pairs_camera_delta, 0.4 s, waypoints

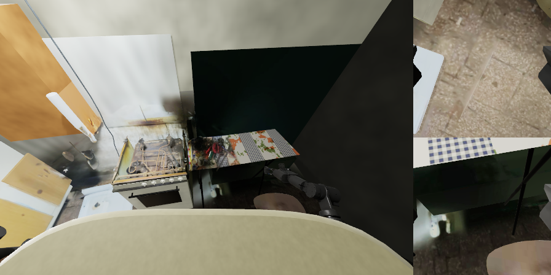R 421 196 898, 0 -5 100, 100 2 0, 78. L -629 535 685, 25 52 82, 58 59 -55, 77. Base. Camera 905, 0 -68 -73

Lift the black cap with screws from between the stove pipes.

R: position x=+0 y=+0 z=+0 rotation rx=+0.0 ry=+0.0 rz=-0.1 | L: position x=+0 y=+0 z=+0 rotation rx=-0.1 ry=-0.1 rz=+0.0 | base forward=+19 left=+6 turn_left=-1.4
